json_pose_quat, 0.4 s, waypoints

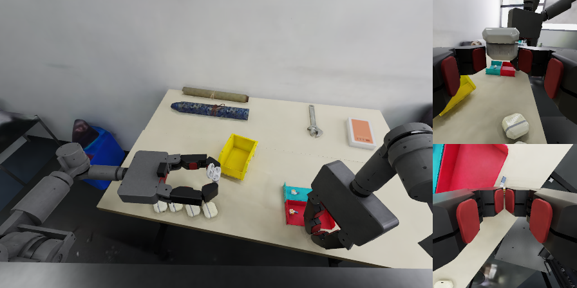R 379 -308 757, 0 0 -100, -94 -35 0, 12. L 493 10 899, -6 -100 -1, -100 6 0, 37. Base. Camera 138 0 1455, 67 2 -74, 2 -100 -1
{"right": {"position": [0.379, -0.308, 0.757], "rotation": [0.001, -0.823, 0.568, 0.001], "gripper": 0.012}, "left": {"position": [0.493, 0.010, 0.899], "rotation": [0.515, 0.487, -0.516, 0.481], "gripper": 0.037}, "base": [0.000, 0.000, 0.000]}

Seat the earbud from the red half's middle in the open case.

{"right": {"position": [0.388, -0.305, 0.753], "rotation": [0.005, -0.822, 0.569, -0.001], "gripper": 0.000}, "left": {"rotation": [0.514, 0.488, -0.516, 0.481], "gripper": 0.027}}
